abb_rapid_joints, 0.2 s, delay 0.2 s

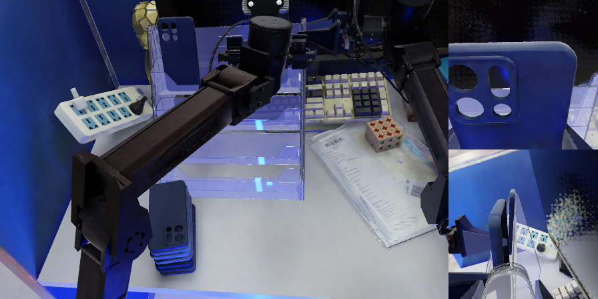R joints 10 167 179 3 -77 31, 577 -31 301, 6 100 4, 95 -4 -30, 41. L joints -34 121 114 -11 -31 -9, 559 36 294, 96 -3 -28, -3 -100 -1, 71. Camera -121 2 766, 65 15 -74, 9 -99 -12
T_ROB_R: MoveAbsJ [10.4,167.0,178.9,3.3,-76.5,30.8], vmax, fine, tool0;
T_ROB_R: g_MoveTo 41.1;
T_ROB_L: MoveAbsJ [-34.1,120.7,113.7,-11.5,-30.8,-9.3], vmax, fine, tool0;
T_ROB_L: g_MoveTo 71.0;

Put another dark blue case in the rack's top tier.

T_ROB_R: g_MoveTo 25.6;
T_ROB_L: MoveAbsJ [-34.1,121.1,112.4,-11.0,-30.9,-10.6], vmax, fine, tool0;
T_ROB_L: g_MoveTo 58.4;
